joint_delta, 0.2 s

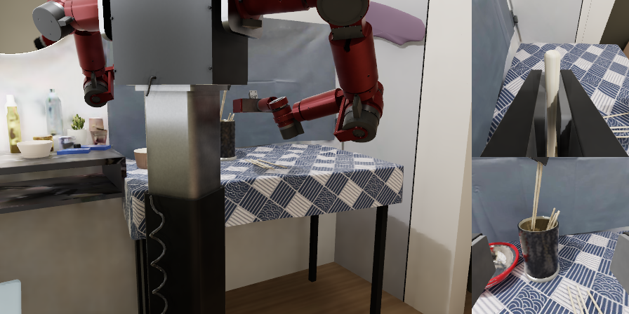R joints 134 -87 0 71 -61 -31 -66, 448 28 228, 71 70 -9, 70 -71 -2, 78. L joints -120 -68 144 -104 -14 41 -25, 594 190 306, 69 -59 -41, -65 -76 0, 4. Camera -817 -560 295, 88 44 -18, 45 -89 0

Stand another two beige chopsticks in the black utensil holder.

R500500500500500500500499 L518497498509512484505496
